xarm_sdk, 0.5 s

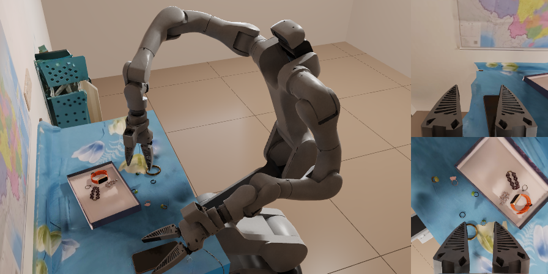R 361 -150 61, 6 0 -100, 82 -56 5, 80. L 423 336 95, 93 0 -38, 0 -100 0, 119. Base. Camera 525 1131 1060, -27 -78 -56, -95 33 0
right.set_servo_cartesian([361.2, -150.1, 60.8, 177.1, -2.0, 55.8])
right.set_gripper_position(566)
left.set_servo_cartesian([423.5, 336.0, 95.4, -179.9, -67.8, 0.2])
left.set_gripper_position(842)
base.move(0.0, 0.0, 0.0)

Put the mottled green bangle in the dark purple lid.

right.set_servo_cartesian([341.0, -153.6, 63.4, 178.1, -1.8, 53.5])
right.set_gripper_position(582)
left.set_servo_cartesian([423.4, 336.0, 95.5, -179.8, -67.7, 0.2])
base.move(-0.2, 0.0, 0.0)
